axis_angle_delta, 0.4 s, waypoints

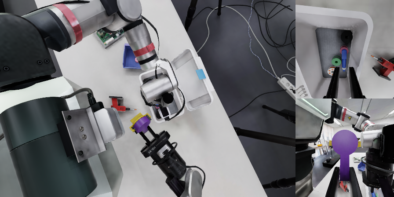R 165 -38 269, -26 95 17, 96 28 -10, 20. L 269 81 96, -2 -1 -100, -100 -1 2, 21. Camera 182 -23 918, 6 14 -99, 91 -40 0

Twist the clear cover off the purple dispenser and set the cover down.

right position: 3.9 -4.7 7.3; rotation: 0.72 0.27 -0.64 18.9; gripper: 0.0
left rotation: 0.32 -0.21 0.92 0.1; gripper: 2.0
